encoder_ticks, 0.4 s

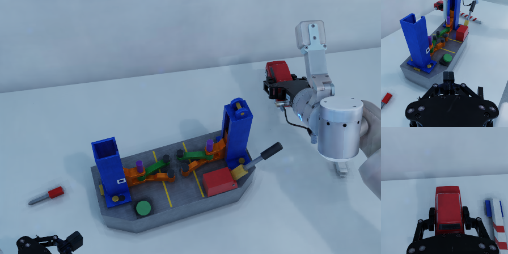R joints 49 20 -46 -64 62 32 -33, 702 -168 75, 83 2 -56, 1 -100 -1, 44. L joints -98 90 130 -112 -68 -18 -24, 395 224 157, 59 -76 -27, -79 -62 1, 0. Camera 193 86 731, 54 -7 -84, -13 -99 0
2609,2276,1522,1315,2752,2411,1677,44,937,3068,3532,769,1278,1843,1770,0

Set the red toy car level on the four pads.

2660,2245,1539,1288,2782,2487,1623,0,937,3068,3532,769,1278,1843,1770,0
